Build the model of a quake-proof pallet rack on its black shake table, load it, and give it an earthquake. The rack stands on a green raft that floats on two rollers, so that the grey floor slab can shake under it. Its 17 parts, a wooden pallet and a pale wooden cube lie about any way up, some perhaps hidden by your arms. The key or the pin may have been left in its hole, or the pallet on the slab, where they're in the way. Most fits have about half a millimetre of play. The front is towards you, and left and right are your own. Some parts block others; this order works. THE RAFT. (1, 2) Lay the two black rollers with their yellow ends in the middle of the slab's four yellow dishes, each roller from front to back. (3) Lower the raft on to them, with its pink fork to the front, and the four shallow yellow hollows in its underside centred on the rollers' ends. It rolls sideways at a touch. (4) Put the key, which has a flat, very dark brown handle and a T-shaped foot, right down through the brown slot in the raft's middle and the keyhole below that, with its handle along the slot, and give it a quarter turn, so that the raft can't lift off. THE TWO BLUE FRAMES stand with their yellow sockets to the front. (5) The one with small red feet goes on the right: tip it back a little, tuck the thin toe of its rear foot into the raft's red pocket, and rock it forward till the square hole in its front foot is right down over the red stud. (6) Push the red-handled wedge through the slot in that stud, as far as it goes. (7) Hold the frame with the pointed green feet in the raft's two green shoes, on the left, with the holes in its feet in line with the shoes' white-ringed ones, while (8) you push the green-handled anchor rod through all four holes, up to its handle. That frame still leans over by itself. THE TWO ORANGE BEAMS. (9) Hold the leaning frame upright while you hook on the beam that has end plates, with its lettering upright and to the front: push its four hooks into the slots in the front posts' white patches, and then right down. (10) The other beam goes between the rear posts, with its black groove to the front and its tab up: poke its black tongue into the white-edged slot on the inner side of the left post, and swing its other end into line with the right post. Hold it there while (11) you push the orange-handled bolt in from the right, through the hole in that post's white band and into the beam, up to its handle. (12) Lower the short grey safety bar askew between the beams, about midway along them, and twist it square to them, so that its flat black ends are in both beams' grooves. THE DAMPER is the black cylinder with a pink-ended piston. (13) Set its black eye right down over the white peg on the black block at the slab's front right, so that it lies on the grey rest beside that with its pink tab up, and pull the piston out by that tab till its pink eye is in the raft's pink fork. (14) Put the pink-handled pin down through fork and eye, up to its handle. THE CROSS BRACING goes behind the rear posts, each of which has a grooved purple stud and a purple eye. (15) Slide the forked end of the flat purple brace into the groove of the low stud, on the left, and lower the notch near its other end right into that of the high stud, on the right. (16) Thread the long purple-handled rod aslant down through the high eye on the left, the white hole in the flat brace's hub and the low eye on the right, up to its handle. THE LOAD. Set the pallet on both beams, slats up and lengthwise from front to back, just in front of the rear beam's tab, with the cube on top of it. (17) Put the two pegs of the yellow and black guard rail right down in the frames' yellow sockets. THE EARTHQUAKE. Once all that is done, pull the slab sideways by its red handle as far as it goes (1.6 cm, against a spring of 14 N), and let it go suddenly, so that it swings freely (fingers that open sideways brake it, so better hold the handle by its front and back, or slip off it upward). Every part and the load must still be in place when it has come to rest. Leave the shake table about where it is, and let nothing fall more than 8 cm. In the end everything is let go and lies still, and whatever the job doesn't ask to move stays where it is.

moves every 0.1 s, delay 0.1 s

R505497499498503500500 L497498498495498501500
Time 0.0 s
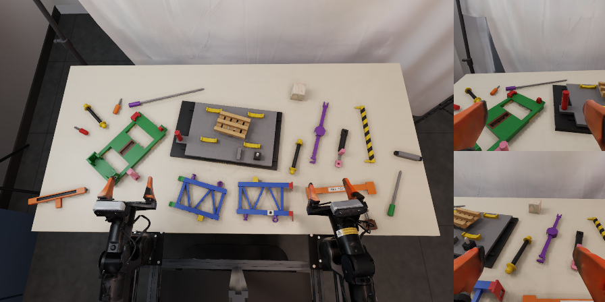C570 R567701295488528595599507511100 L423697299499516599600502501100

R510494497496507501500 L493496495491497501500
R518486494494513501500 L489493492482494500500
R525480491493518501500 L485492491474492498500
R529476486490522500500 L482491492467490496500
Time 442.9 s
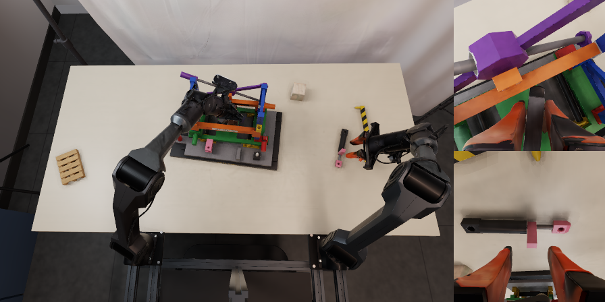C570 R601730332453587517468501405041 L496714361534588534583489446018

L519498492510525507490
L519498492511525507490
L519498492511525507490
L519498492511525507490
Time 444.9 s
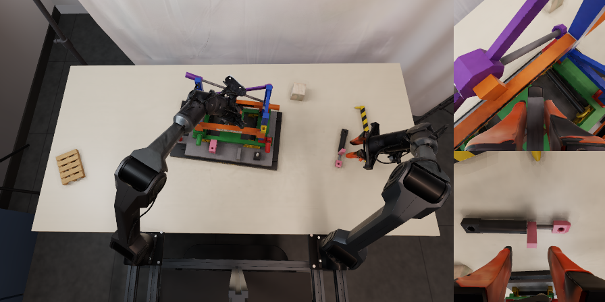C570 R601730332453587517468501405041 L501713360538586533566500425016

L499502498
L499502498
L499502499
hold
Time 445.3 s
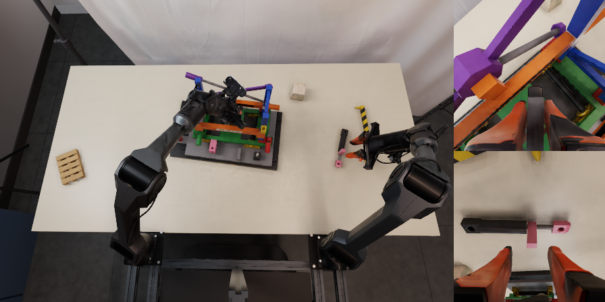C570 R601730332453587517468501405041 L501713360538586533565500424016

hold
hold
hold
hold
hold
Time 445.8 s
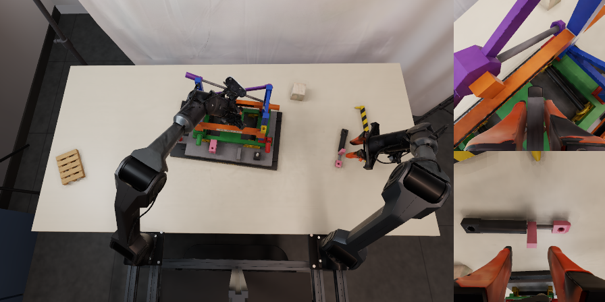C570 R601730332453587517468501405041 L500713359538587532565500424016

hold
L501499501500500499490
L501499501499500498490
L502499501498499497490
L503498500498499496490
L502499501498499496490
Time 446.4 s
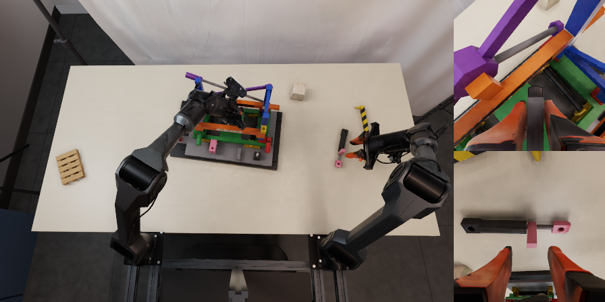C570 R601730332453587517468501405041 L501714359539587531565498424016

L501499502498499497490
hold
hold
hold
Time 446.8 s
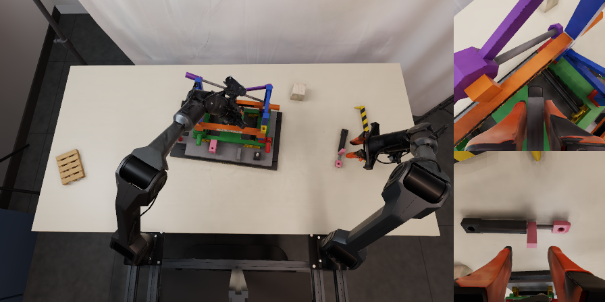C570 R601730332453587517468501405041 L502714359541586530565495424016

hold
hold
hold
hold
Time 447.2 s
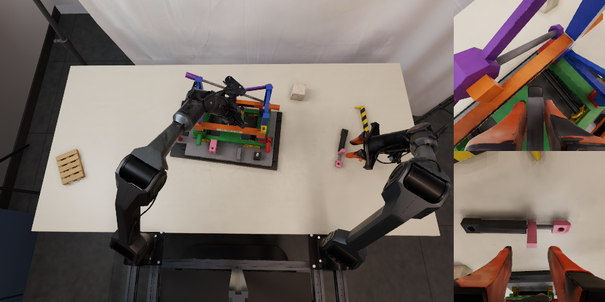C570 R601730332453587517468501405041 L502713359541586530566494425016

hold
L499500501
L498499501
L498499501
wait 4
L502498500501497500490
L503496499502495499490
L502496500502492499490
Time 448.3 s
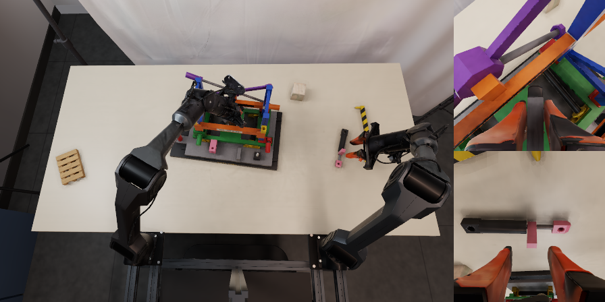C570 R601730332453587517468501405041 L501713360541586530567494426016

L501496501503490500490
L501495501502490500490
L501496501502490500490
L500496501502490500490
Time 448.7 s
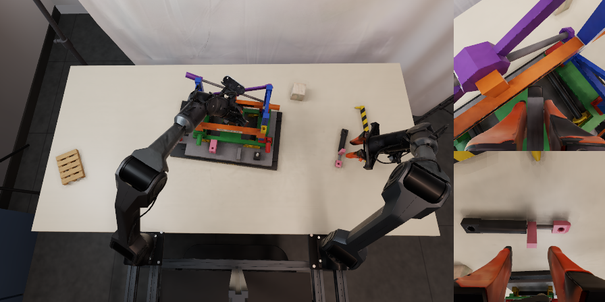C570 R601730332453587517468501405041 L501714360538586534574494433016

L500496501502490500490
L499495501502490499490
L499496500502490499490
L499497500501491499490
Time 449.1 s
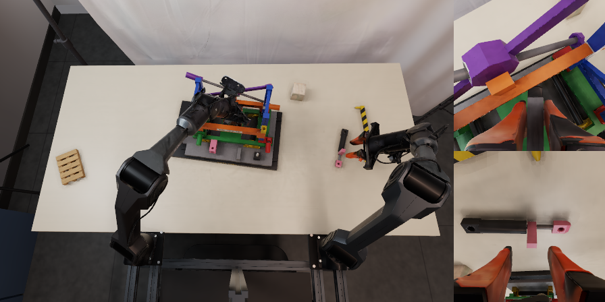C570 R601730332453587517468501405041 L501713361534586539581495441016

L500497499501491500490
L501497498501491500490
L501497498501491500490
L500497498500490500490
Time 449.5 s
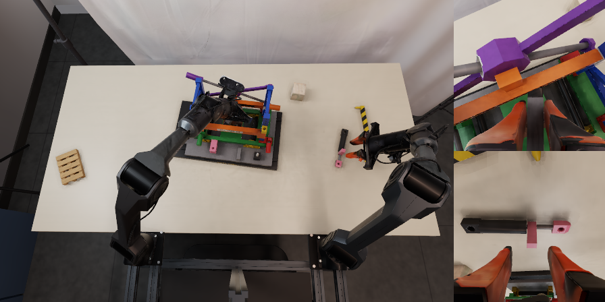C570 R601730332453587517468501405041 L500713362529586542586495450016

L499498497500490499490
L499498498499489499490
L499498498498487498490
L498500498497485497490
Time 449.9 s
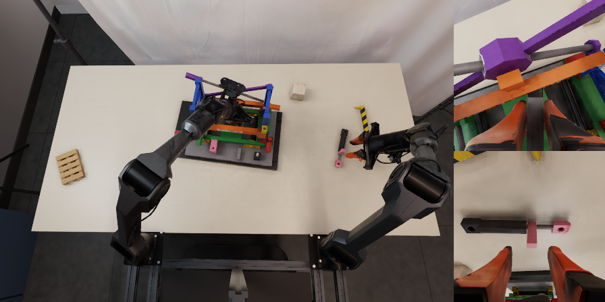C570 R601730332453587517468501405041 L500713362524586546589499454016

L498502498496483496490
L498501498496481495490
L498501498495479493490
L497501497495477492490
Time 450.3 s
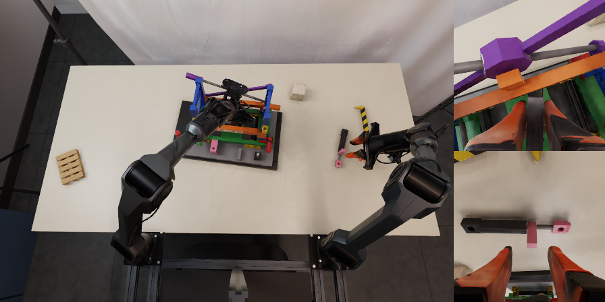C570 R601730332453587517468501405041 L500713362520585548590504456016

L496501498495476491490
L496501498494475491490
L495501498494474491490
L493501500495473490490
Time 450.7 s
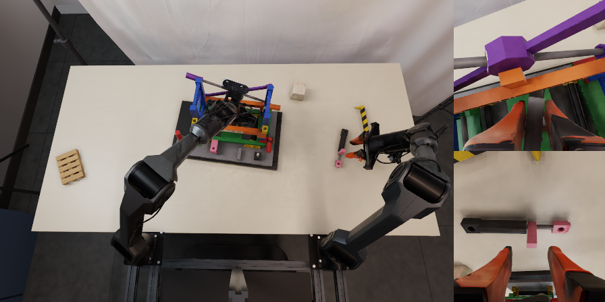C570 R601730332453587517468501405041 L500713362515585550593505463017

L490501501495472489490
L491501501495474489490
L492500501495476488490
L492500501495478488490
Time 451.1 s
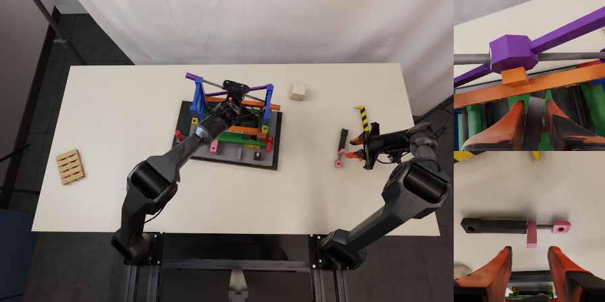C570 R601730332453587517468501405041 L500713362510585552595506470019

L492500501496479488490
L492500501496479488490
L492500501495479488490
L493501501496479489490
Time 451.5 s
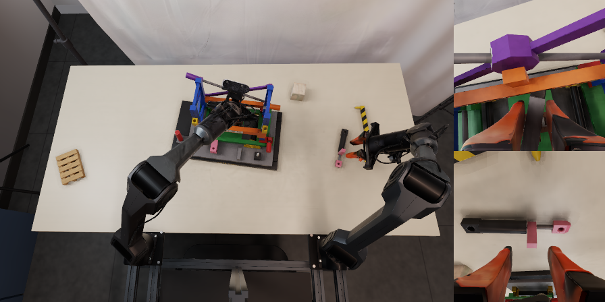C570 R601730332453586517468501405041 L500713362510585552596506471019

L493500501496481489490
L494500501496482490490
L495500501497485491490
L495500500497486492490
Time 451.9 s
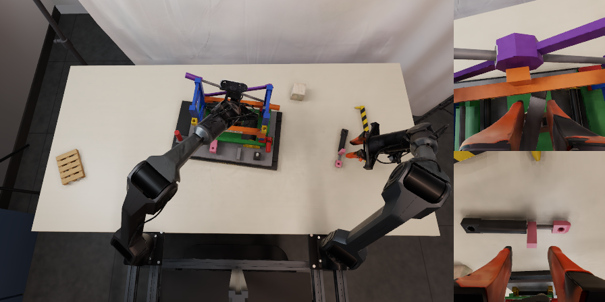C570 R601730332453587517468501405041 L500713362510585551597503476021

L496501500497488493490
L496501500498490494490
L497501500498492496490
L497501500499494497490
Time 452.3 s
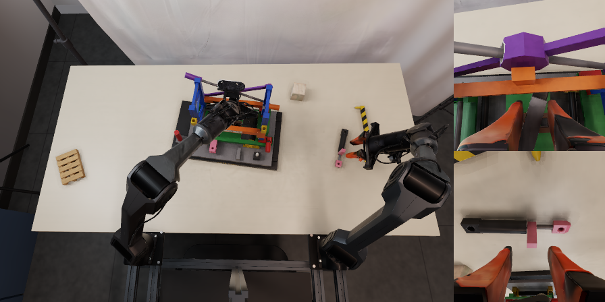C570 R601730332453586517468501405041 L499713362510585551599498484023

L498501499499496499490
L498501499
L498501499
L498501499
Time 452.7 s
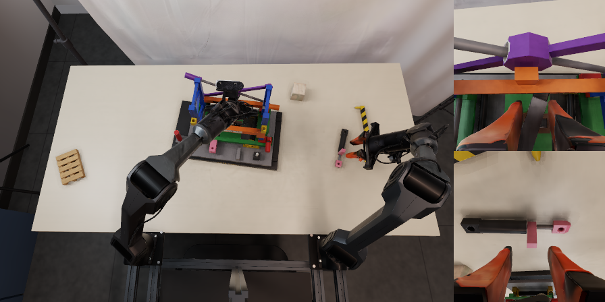C570 R601730332453587517468501405041 L499713362510585551599496487024

L498501499
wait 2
L499499500500502499490
L500497500500506498490
L501497500501509498490
L503497499501513499490
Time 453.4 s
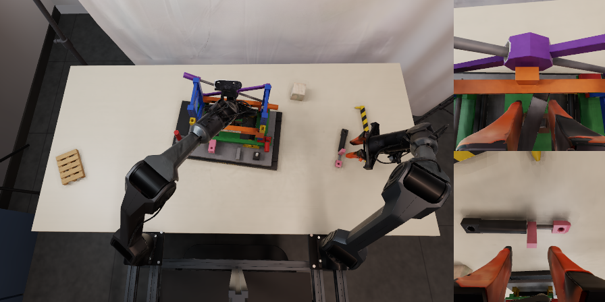C570 R601730332453586517468501405041 L498713363511586550599494488024

L507497498502516501490
L510498498504519502490
L512498497505521503490
L514497497506524505490
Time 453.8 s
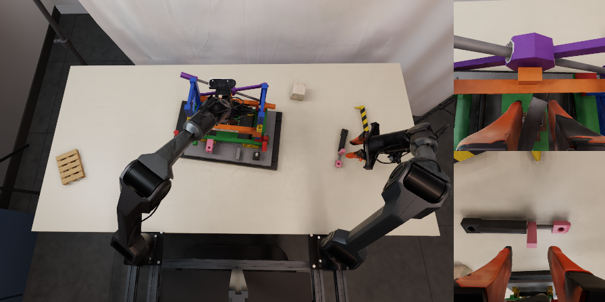C570 R601730332453586517468501405041 L496712363516587547598488487024

L516497497507526506490
L518498496508527506490
L518498496509528507490
L518498496509528507490
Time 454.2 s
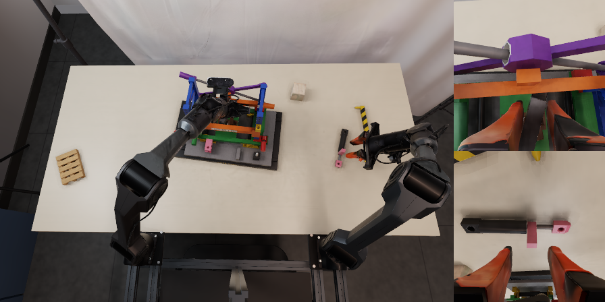C570 R601730332453586517468501405041 L495712363521587545597486480022

L518497496509528507490
L519497496509528507490
L519497496510529508490
L519498495510530508490
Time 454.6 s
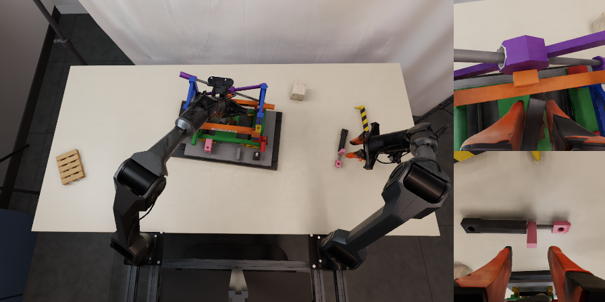C570 R601730332453586517468501405041 L496713363526587542595485472020

L519499495510530508490
L520499494510530508490
L520500494510531508490
L521501494510531508490
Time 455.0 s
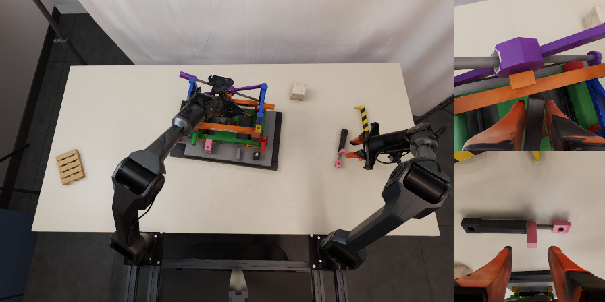C570 R601730332453586517468501405041 L496712363531586540592485463018

L521501493510531508490
L521501493511531508490
L521501494512532508490
L520501494512533508490
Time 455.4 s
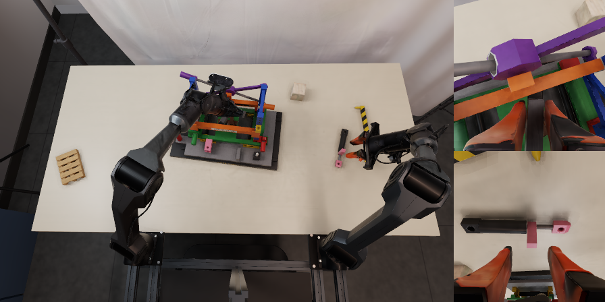C570 R601730332453586517468501405041 L496712363535586536588483456017

L520501493513533508490
L521501493513533508490
L522502493513532508490
L523502492513532509490
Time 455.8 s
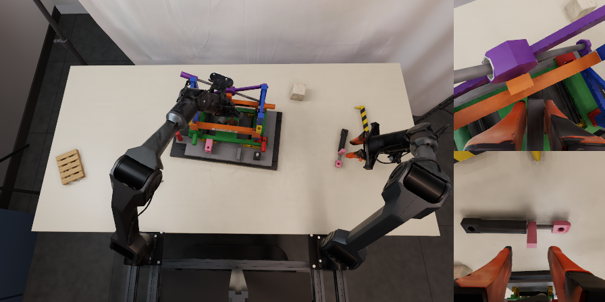C570 R601730332453586517468501405041 L495712362538586533583483447017

L523502492513529508490
L523502492513526508490
L522502493513524507490
L521502495513523507490
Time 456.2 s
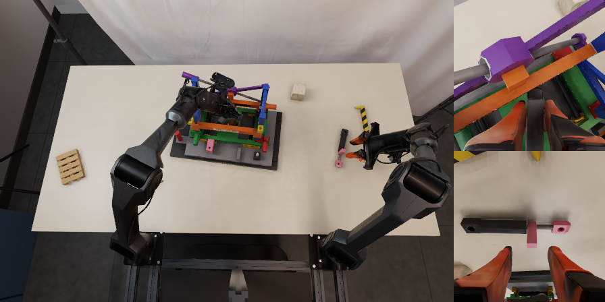C570 R601730332453586517468501405041 L496712361540587530579484441017

L520502495513523507490
L520502495513523507490
L518502496513522507490
L513502498511519506490
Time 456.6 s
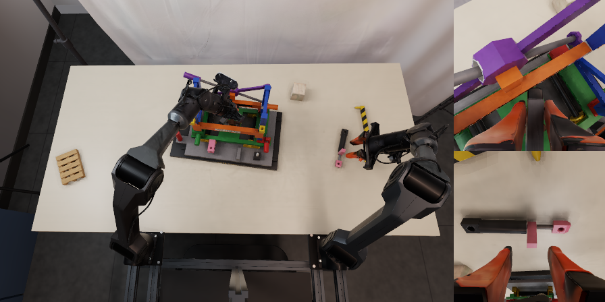C570 R601730332453586517468501405041 L499712361541586530576486436017

L506502500509515506490
L501503501507512505490
L499502501506510504490
L499500502505508503490
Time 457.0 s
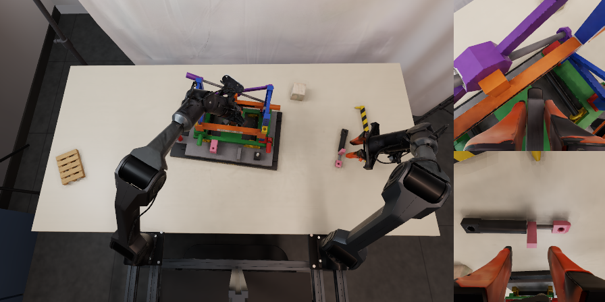C570 R601730332453586517468501405041 L501713359541586530571490430017

L498499502504506502490
L498498503504504502490
L498497503503503501490
L499497503
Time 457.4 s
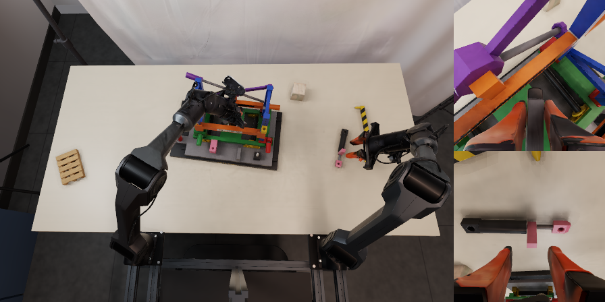C570 R601730332453586517468501405041 L501714359541586529567494426017

L499497503
L499497502
L499498502
L499498502
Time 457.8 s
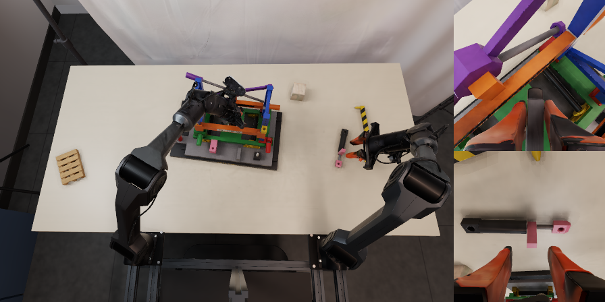C570 R601730332453586517468501405041 L501714359541586529565495425017

L500498502
L500498501
L500498501
L500498501
L501498501
L500498501499499501490
L499499501498499502490
L499500500496499503490
L499504498494499504490
L499506497493499504490
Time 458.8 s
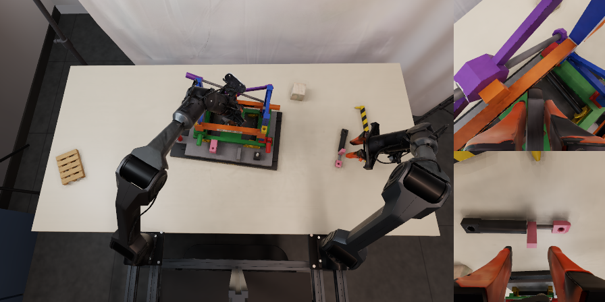C570 R601730332453586517468501405041 L501712361540587530566496425016

L500506497493500504490
L500505496493500503490
L501505496493500503490
L501504497493500502490
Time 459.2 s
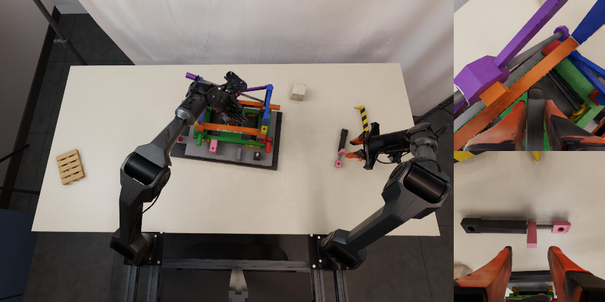C570 R601730332453586517468501405041 L501711361537589526567494426016

L501504497494500502490
L500504497495500501490
L499505497496500501490
L499506497497500501490
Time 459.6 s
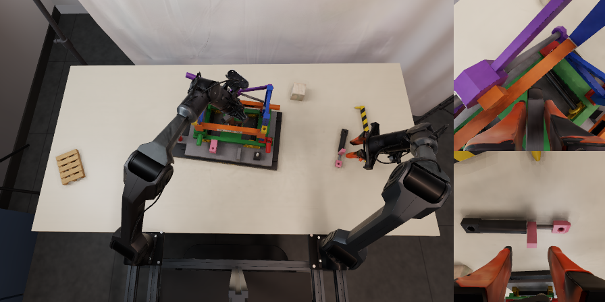C570 R601730332453586517468501405041 L502711360536590522566492426016

L500505497
L500505497
L500504498
L500503499
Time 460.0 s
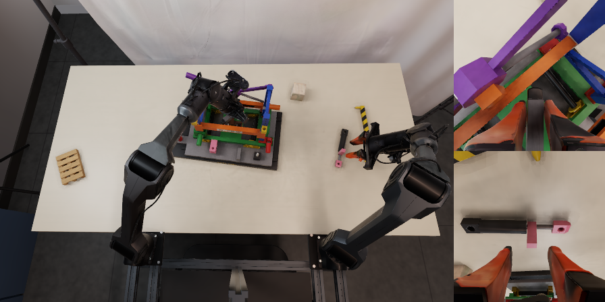C570 R601730332453586517468501405041 L502712360536591521566491426016

hold
hold
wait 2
L501497500501497499490
L502495500502494498490
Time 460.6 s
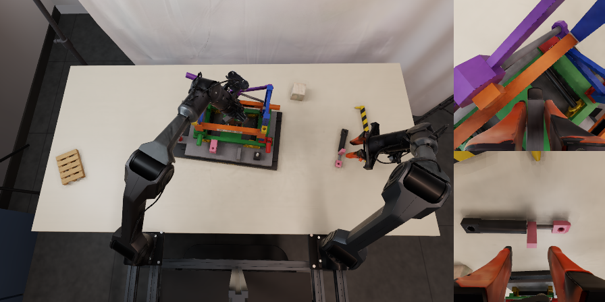C570 R601730332453586517468501405041 L502713360536591520567490426016

L501495501502491497490
L500494502503489498490
L500494503503489499490
L499494503502489499490
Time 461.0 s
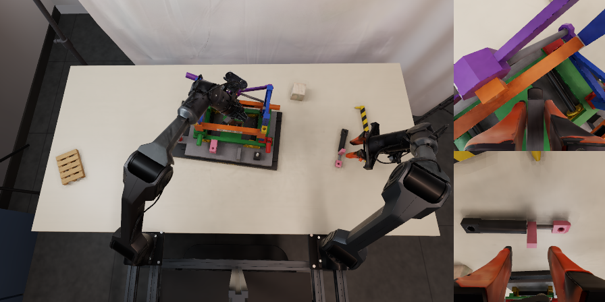C570 R601730332453586517468501405041 L502713360535591523574489433016

L498494503502489499490
L498494503502489499490
L498495502502490500490
L499495502502490500490
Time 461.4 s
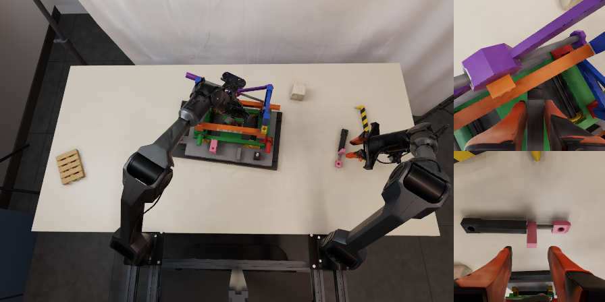C570 R601730332453586517468501405041 L501713360532591527581488443016

L499495502502490500490
L498495502503490500490
L498495502503490500490
L498495503503490500490
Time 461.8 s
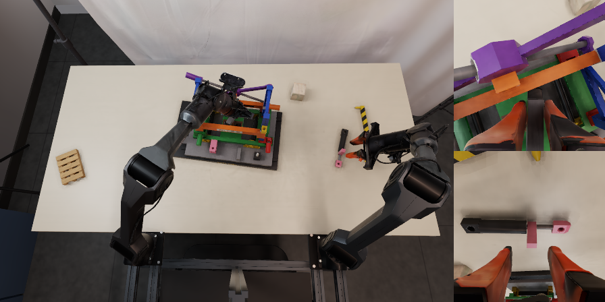C570 R601730332453586517468501405041 L501713361529591530588488453016

L498495502502490499490
L498495502502490499490
L497495503502491500490
L497496502502491500490
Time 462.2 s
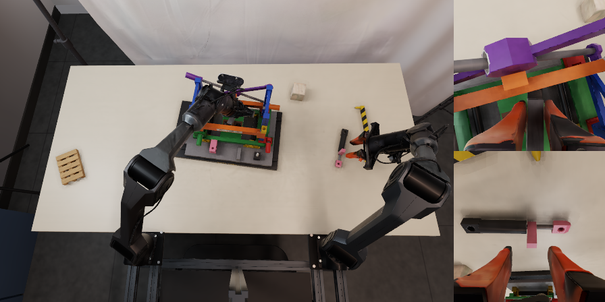C570 R601730332453586517468501405041 L500712361525591533592488464016

L497496501502491500490
L497496500502491500490
L497497500501490501490
L497497499501490501490
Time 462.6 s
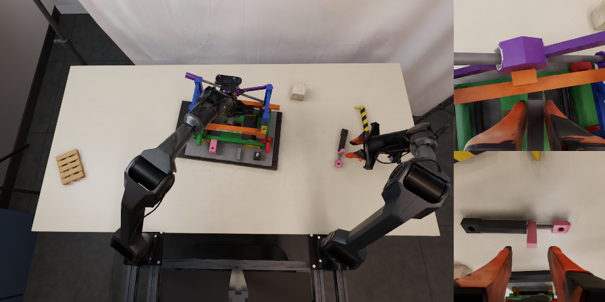C570 R601730332453586517468501405041 L500712362521591536596488474016

L498498500501491501490
L499499500500491501490
L498499501500491501490
L496500502500491501490
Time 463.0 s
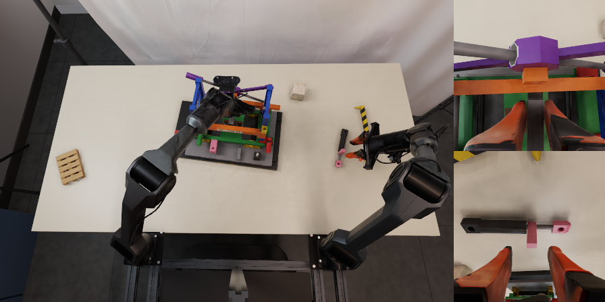C570 R601730332453586517468501405041 L499712362516591538598488486016

L497500502501494501490
L498499501
hold
hold
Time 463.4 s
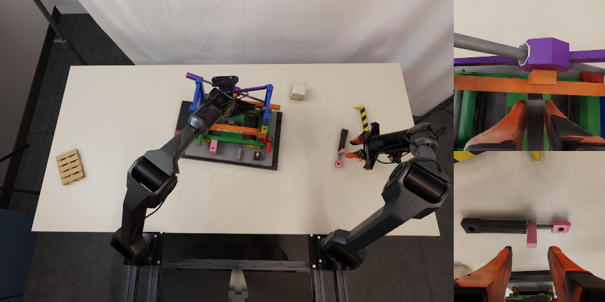C570 R601730332453586517468501405041 L498712362514591539599488493016

hold
L500499500501501501514
L500500500501501501514
L500500500501501500511
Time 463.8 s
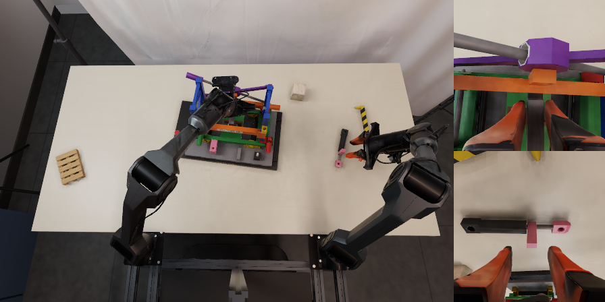C570 R601730332453586517468501405041 L498712362513591539599489493023

hold
hold
hold
L501498501
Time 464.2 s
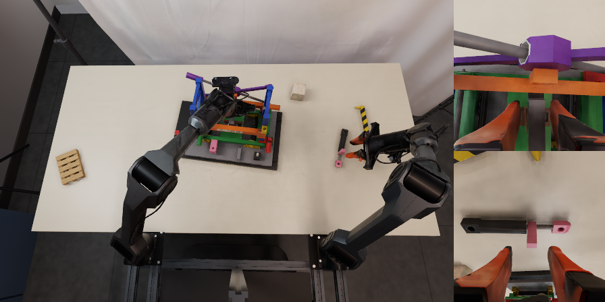C570 R601730332453586517468501405041 L498713362513591539599489492028

L501497501
L500498500
L500498500
hold
hold
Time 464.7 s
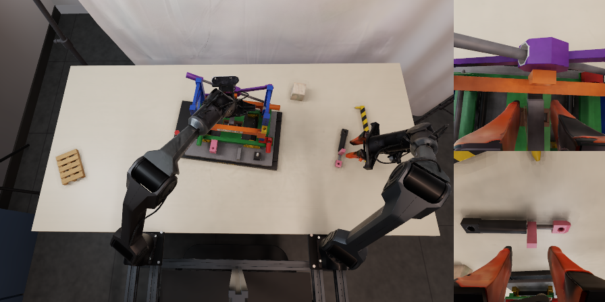C570 R601730332453586517468501405041 L498712362513591540599489492028

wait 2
R496508503501499499500
R492515505501498498500
R488521506501498498500
R486525507
R487523504500500501500
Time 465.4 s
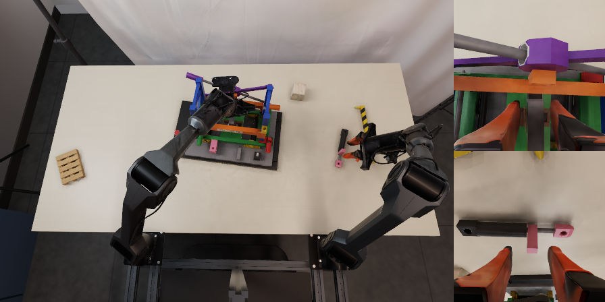C570 R599734332454587517469502405041 L498712362513591540599489492028

R490519502499501502500
R494512501
R497508501
R498506501
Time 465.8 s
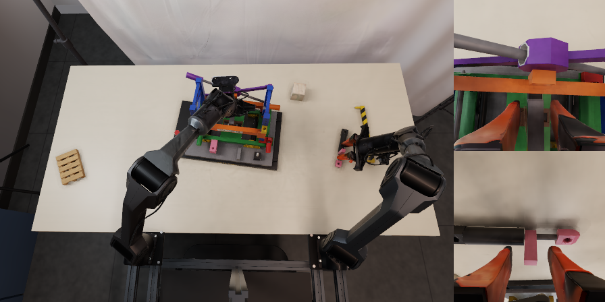C570 R596738333453587516469501405041 L498712362513591540599489492028

R498505501
R498505501500500500460
R498505501500500500460
R498504501500500500474
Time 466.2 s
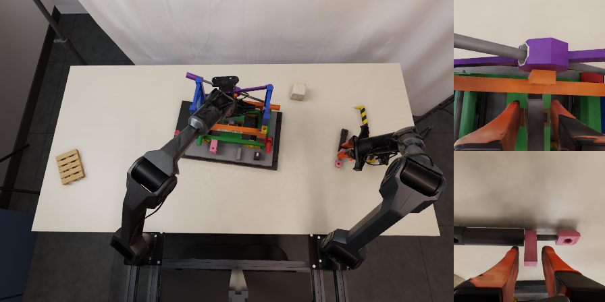C570 R596738333453587516469501405020 L498712362513591540599489492028

R499503500500500500489
R499503500500500500489
R500503500500500500489
R500502500
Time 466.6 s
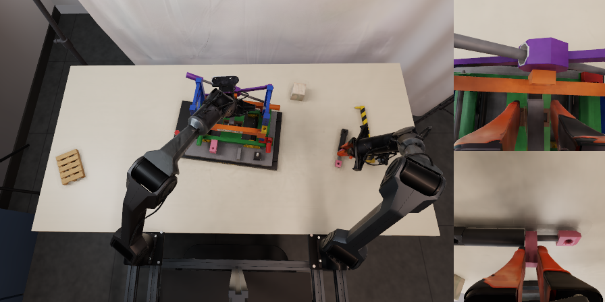C570 R596739333453586517469501405013 L498712362513591540599489492028

R500502499
R500502499
R500502499
R499502499
R499502499
R499502499
R499502499
R501490499 L498492495
R503477499499499499490 L496483490
R501468500500497498490 L495473486
R497460500502494497490 L496467484
